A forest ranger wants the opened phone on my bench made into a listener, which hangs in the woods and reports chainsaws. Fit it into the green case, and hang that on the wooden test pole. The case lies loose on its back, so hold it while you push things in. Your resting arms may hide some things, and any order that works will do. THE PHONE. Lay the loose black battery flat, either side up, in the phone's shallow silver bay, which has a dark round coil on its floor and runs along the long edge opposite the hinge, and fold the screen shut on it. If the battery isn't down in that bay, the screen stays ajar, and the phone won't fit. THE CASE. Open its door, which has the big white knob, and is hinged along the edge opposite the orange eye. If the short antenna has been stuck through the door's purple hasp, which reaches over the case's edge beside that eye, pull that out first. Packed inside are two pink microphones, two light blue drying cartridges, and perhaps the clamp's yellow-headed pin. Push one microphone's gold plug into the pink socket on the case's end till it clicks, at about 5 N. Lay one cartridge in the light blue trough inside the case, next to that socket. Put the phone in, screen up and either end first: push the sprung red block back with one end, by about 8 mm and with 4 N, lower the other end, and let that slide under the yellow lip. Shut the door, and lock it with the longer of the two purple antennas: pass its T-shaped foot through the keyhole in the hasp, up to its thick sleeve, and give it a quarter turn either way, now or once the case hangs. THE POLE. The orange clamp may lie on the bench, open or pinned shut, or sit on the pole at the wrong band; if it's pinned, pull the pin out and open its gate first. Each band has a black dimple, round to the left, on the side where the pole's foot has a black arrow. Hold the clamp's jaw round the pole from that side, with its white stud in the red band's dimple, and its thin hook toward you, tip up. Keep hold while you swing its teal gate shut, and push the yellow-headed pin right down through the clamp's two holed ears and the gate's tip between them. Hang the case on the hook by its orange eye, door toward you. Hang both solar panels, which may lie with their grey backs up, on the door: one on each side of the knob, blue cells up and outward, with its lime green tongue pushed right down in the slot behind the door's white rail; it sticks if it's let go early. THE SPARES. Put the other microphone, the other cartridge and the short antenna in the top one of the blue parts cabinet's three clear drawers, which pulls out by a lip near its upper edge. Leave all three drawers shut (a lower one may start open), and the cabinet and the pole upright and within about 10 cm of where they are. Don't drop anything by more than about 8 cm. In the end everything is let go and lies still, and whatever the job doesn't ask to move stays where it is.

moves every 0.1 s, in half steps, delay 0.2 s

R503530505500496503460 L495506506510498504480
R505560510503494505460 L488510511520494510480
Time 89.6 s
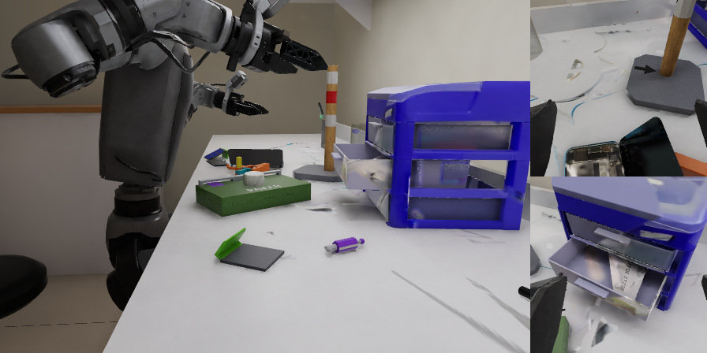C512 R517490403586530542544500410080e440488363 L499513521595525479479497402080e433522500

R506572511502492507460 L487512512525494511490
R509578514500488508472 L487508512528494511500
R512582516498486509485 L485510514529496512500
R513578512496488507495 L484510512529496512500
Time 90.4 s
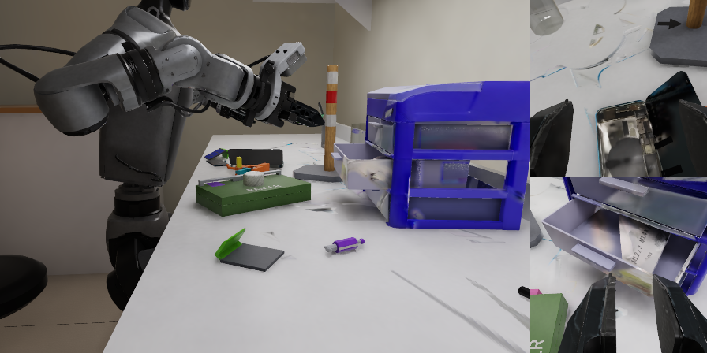C512 R522512406579535551553504415021e443500367 L493518525590542492483520403060e426520500

R522570533487482502500e539516505 L475516507526502515500
R522566533487480502500e540514503 L478514507525504514500
R508542521493486502500 L469520507529506518500
R501518511497494500500 L461526508531508522500
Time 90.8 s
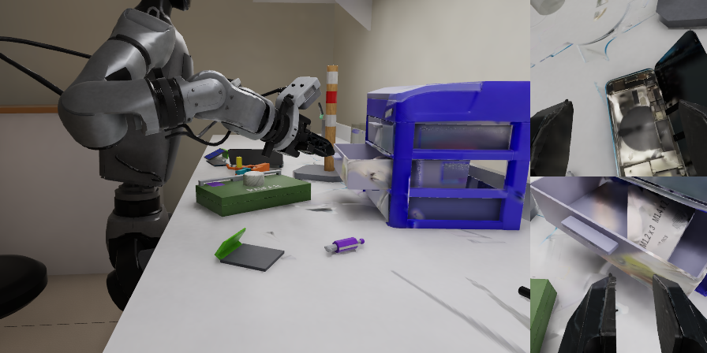C512 R527526411572540556561500421021e449504368 L488522527585552500479533408060e420517498

R496500507 L454530507531512528500
R498494506 L454530507529516528500
R499492507 L455530505524522530500
R499492507 L454530507520524531500
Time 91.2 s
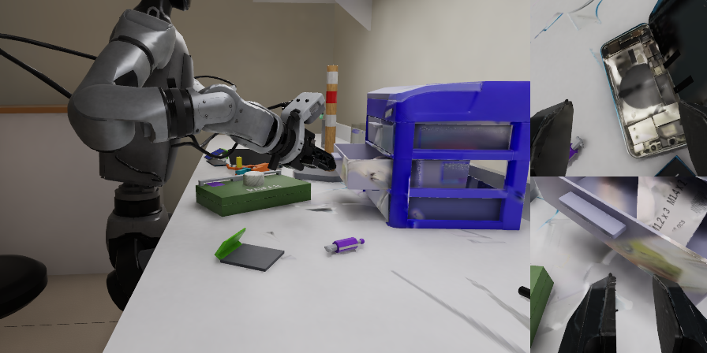C512 R527529411571542557563500422021e451505368 L481527527577563504469543415060e414514497

R500492506 L456528507515526532500
R500494503 L458528505512526532500
L462524506507526531500
L465524506503528532500e488450532
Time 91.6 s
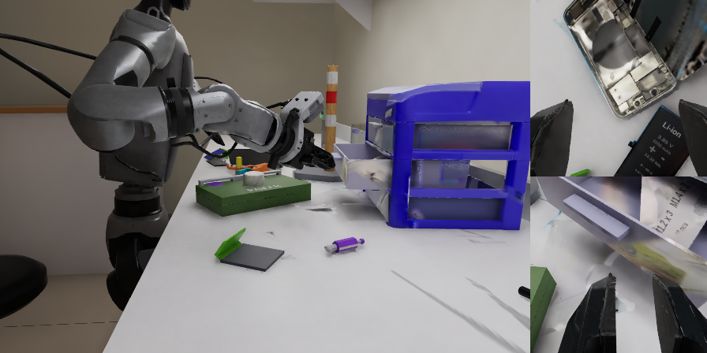C512 R527529412571541558563500423021e451505368 L474532528564577500448544427060e410508498

L468520509500528533500e494444540
L473516506496526529500
L485508505497514516500
L485506505495516517500
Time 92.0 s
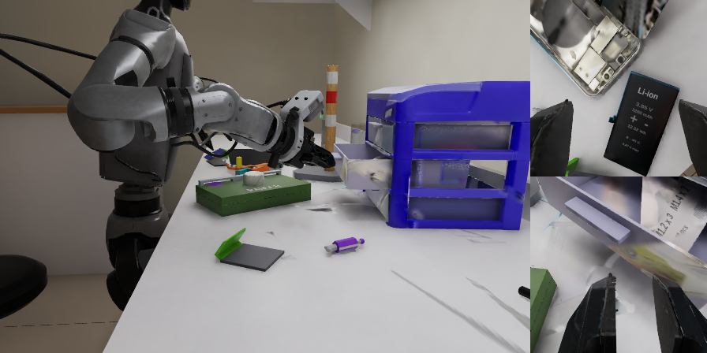C512 R527528412571541558564500423021e451505368 L468536529546588492427532440060e409500504

L485506508494520522500e513454536
L486504509495516517500e510450533
L489504509493516517500
L494502510491518519500
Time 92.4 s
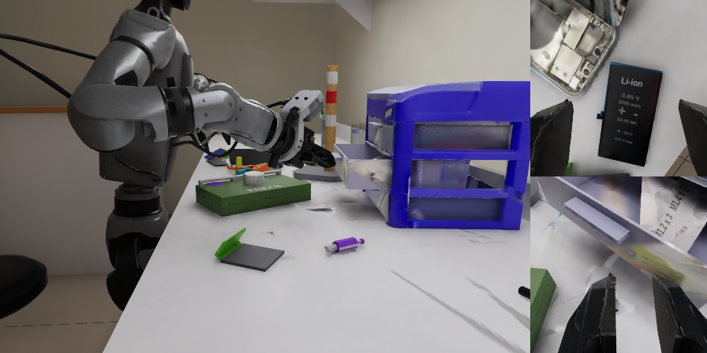C512 R527528412571541558564499423021e451505368 L465538529530594484415519451060e412494510

L494500513490524526500
L492500515489524528500e550452540
L495498512493514517500e536460526
L498498506495504506500
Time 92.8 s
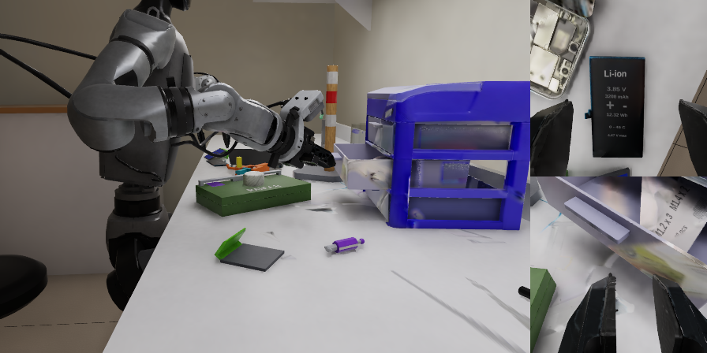C512 R527528412571541558564499423021e451505368 L464539531512596476407503464060e417489516

L503496503498496496500
L504494504
L506494505
L505494507
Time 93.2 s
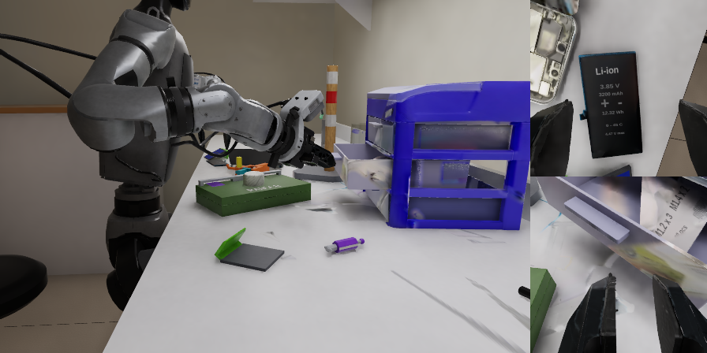C512 R527528412571541558564499423021e451505368 L463539531508596474406498467060e420485518

L503494505
L503496503
hold
hold
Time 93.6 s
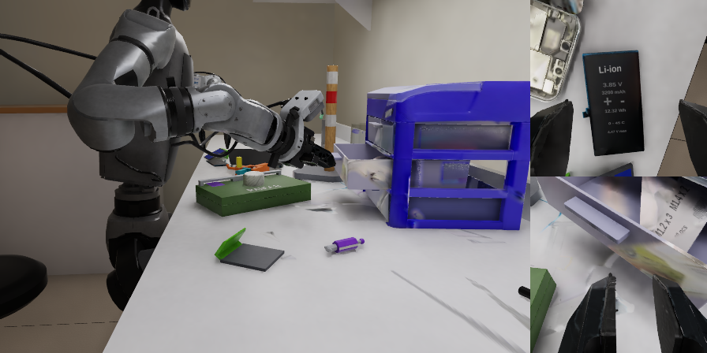C512 R527528412571541558564499423021e451505368 L463539531509596474406500466060e420485518

hold
R514502499 L500520508500494500500
R531502498 L505542515499488499500
R544506496 L502554513499488501500
R546512493 L499554507500494503500
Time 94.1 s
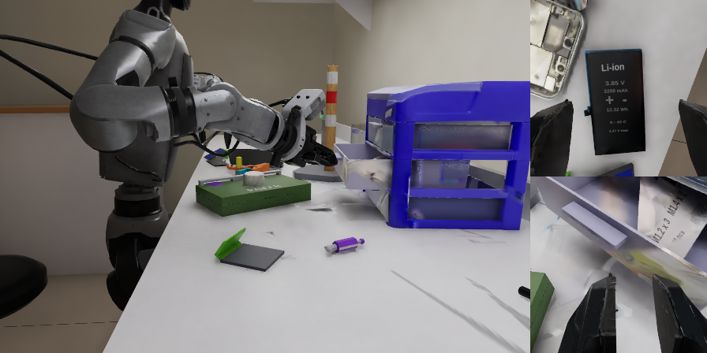C512 R529527412571540558564499423021e453505369 L464540532511596474407501464060e421485518

R549512493 L496542502
R548512492 L499530499e512498505
R541512493497502503500 L497520497e507496504
R524510494 L498512496
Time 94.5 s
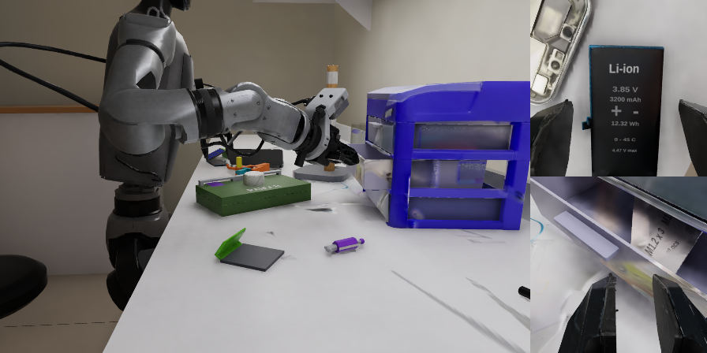C512 R539527412571539558564499423021e461507370 L464549533513596474409501459060e423488519

R518510495 L498506496
R520506496 L499504499
R522504496
R521504497
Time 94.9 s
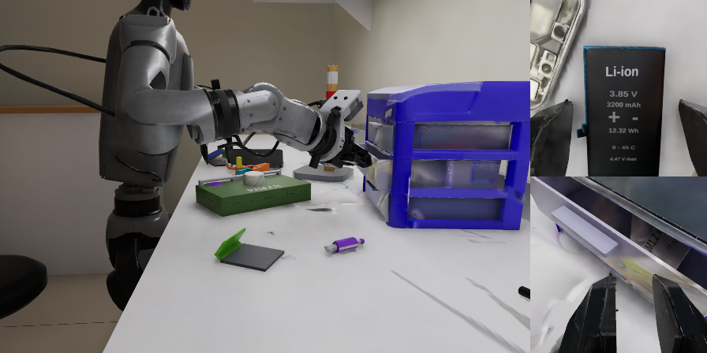C512 R543528411571540558564499423020e466507371 L464550533512596474409500459060e423488520

R520504496
R518504498
R518504498
R515504498
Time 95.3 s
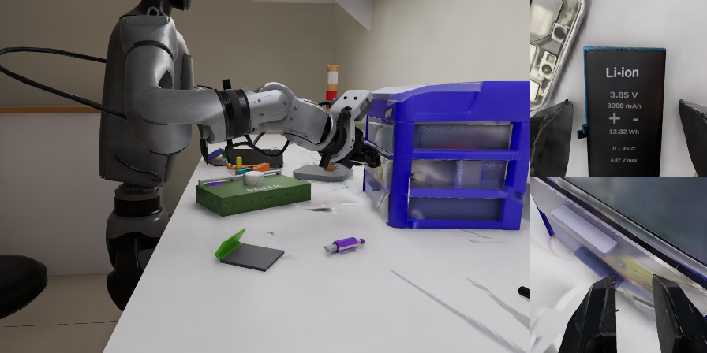C512 R546528411571541558564499423020e469507372 L464550533512596474409501459060e423488520

R510504498
R505502497
R504502498 L497502500500500503460
R504502498 L497502500500498503460
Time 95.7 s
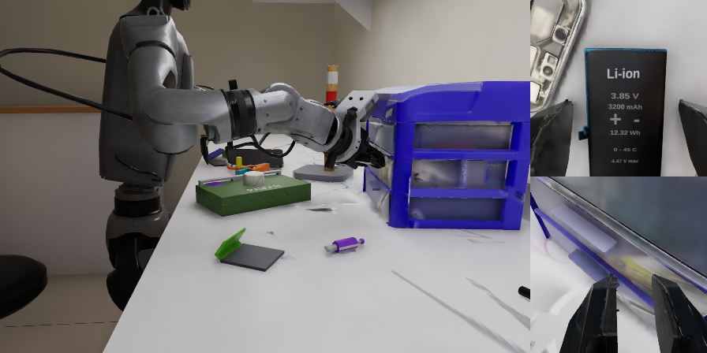C512 R547528411570541559564499423020e470507372 L465550533512596474408501460060e424488520

R504502498 L497502500500498503460
R504502498 L497500500500498500460
R504500498 L497500500500498500460
R504502498 L499500501500498500460
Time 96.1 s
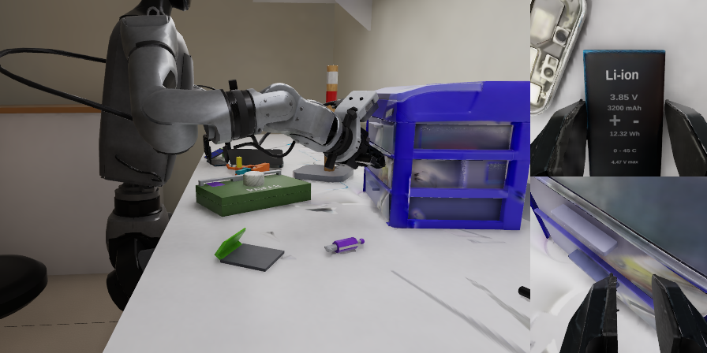C512 R547528411570541559564499423020e470507372 L465550533512596474408500460044e424488520

R504502498
R504502498
R504502498
R504502498
R504502498
R504502498
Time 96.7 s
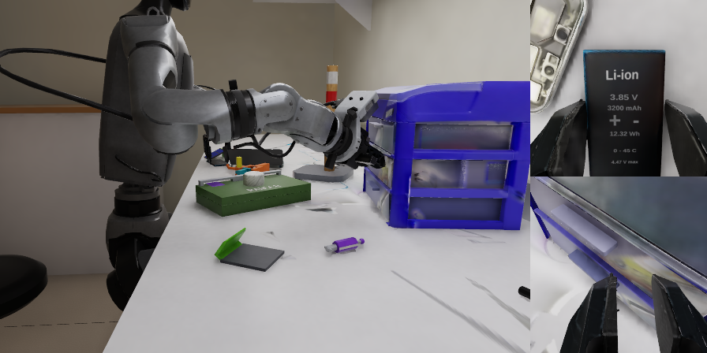C512 R547528411570541559564499423019e469507372 L465550533512596474409501460044e423487520

R504502498
R504502498
R504502498
R504500498
R504502498
R504502498
R504500498
R475500501 L500476500
R445498502 L500450500
R429476520493490493500 L535444497501488490490
R437450535485480484500 L573452493505478480490
R457456534486480485500 L565470493503478481490
R459472531488474489500 L563478495502474486490
